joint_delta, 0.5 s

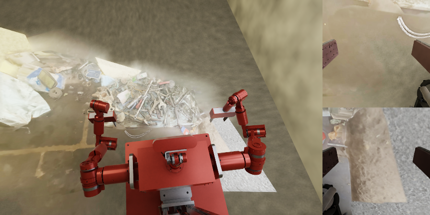R joints 141 -61 -105 -97 49 136 27, 340 -385 212, 1 3 -100, -1 -100 -3, 94. L joints -122 -87 104 -109 -15 142 -21, 385 410 222, -5 1 -100, -1 -100 -1, 94. Camera -113 49 1395, 45 -3 -89, -11 -99 -2

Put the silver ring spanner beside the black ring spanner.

R555313336736421272614500
